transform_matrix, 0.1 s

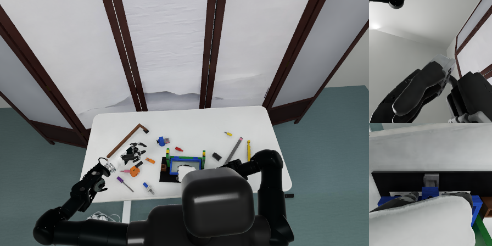R 332 29 45, 25 -1 -97, 10 100 1, 41, tips -18 135 187, -13 186 188, -25 143 149, -46 148 144, -68 151 138. L 393 214 267, 14 -90 41, 94 0 -33, 26, tips 44 118 189, 45 184 194, 49 130 148, 69 134 140, 89 138 129. Camera -104 41 1182, 57 -2 -82, -4 -100 -1
right matrix: -0.964 0.097 0.248 0.332 0.097 0.995 -0.011 0.029 -0.248 0.014 -0.969 0.045; gripper: 0.041; thumb: -0.018 0.135 0.187; index: -0.013 0.186 0.188; middle: -0.025 0.143 0.149; ring: -0.046 0.148 0.144; little: -0.068 0.151 0.138
left matrix: -0.295 0.944 0.145 0.393 -0.439 0.001 -0.899 0.214 -0.849 -0.329 0.414 0.267; gripper: 0.026; thumb: 0.044 0.118 0.189; index: 0.045 0.184 0.194; middle: 0.049 0.130 0.148; ring: 0.069 0.134 0.140; little: 0.089 0.138 0.129

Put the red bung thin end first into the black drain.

right matrix: -0.964 0.098 0.249 0.332 0.098 0.995 -0.011 0.029 -0.249 0.013 -0.968 0.045; gripper: 0.050
left matrix: -0.295 0.944 0.145 0.393 -0.439 0.000 -0.898 0.214 -0.849 -0.329 0.415 0.267; gripper: 0.030; index: 0.045 0.183 0.194
